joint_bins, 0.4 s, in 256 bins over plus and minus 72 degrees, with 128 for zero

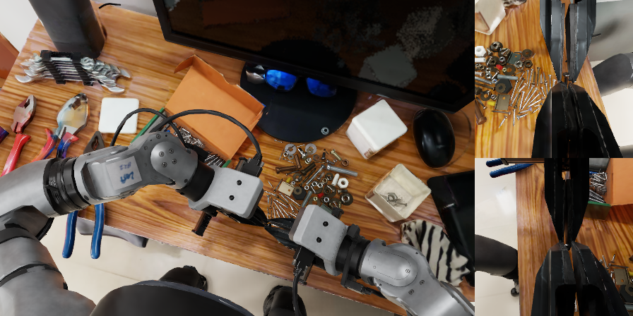R joints -27 -75 37 -39 54 18 27, 191 -32 94, 13 86 -49, 99 -16 -1, 4. L joints -50 58 -42 -31 -43 39 -47, 194 -12 89, -15 -81 -56, -99 16 2, 1. Camera 110 -4 669, 27 8 -96, 28 -96 0

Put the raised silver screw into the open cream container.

128 128 128 128 128 128 128 0 128 128 128 128 128 128 128 52
